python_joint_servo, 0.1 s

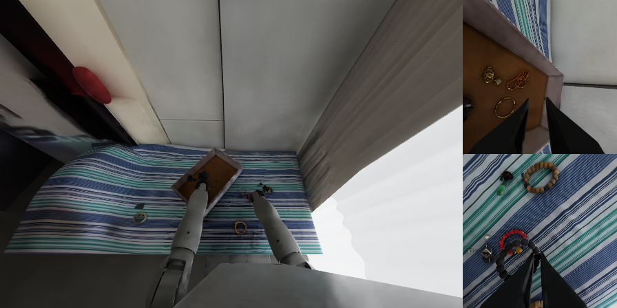R joints 0 1 13 66 -57 -24 -54, 469 -140 66, 21 -18 -96, -65 -76 0, 11. L joints 1 5 -5 -69 81 -7 -18, 624 258 169, 80 15 -58, 60 -23 76, 29. Torso joints -194. Base. Camera 159 58 1052, 59 0 -81, 0 -100 0
right.servo_j([-0.003, 0.020, 0.236, 1.150, -0.997, -0.412, -0.949])
right.gripper.move(0.011)
left.servo_j([0.026, 0.090, -0.093, -1.198, 1.417, -0.128, -0.315])
left.gripper.move(0.029)
torso.move(-0.194)
base.move(0.000, 0.000, 0.000)

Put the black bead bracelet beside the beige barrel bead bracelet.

right.servo_j([0.050, -0.001, 0.269, 1.206, -0.978, -0.449, -0.961])
right.gripper.move(0.005)
left.gripper.move(0.031)
